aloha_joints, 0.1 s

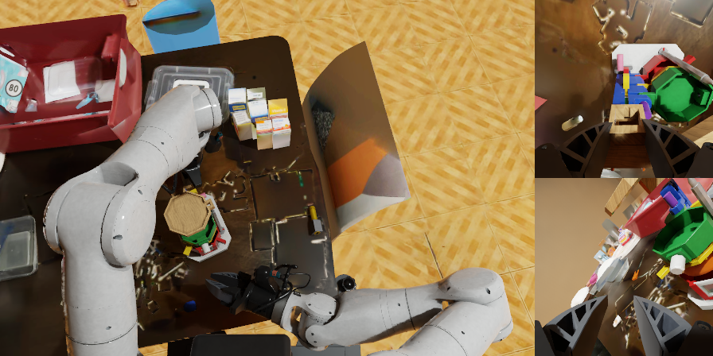R joints -34 -38 -29 -130 88 -30 -7, 220 98 188, 36 92 -15, 57 -35 -74, 27. L joints -42 -94 78 -76 -95 42 -56, 460 178 247, -10 23 -97, -90 -44 -1, 34. Camera 69 -40 1194, 38 2 -92, 1 -100 -1
[-0.738, -1.639, 1.366, -1.335, -1.650, 0.727, -0.975, 0.38, -0.585, -0.670, -0.514, -2.261, 1.535, -0.518, -0.129, 0.30]

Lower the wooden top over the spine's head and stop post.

[-0.714, -1.651, 1.364, -1.322, -1.648, 0.736, -0.965, 0.00, -0.585, -0.670, -0.514, -2.261, 1.535, -0.518, -0.129, 0.30]
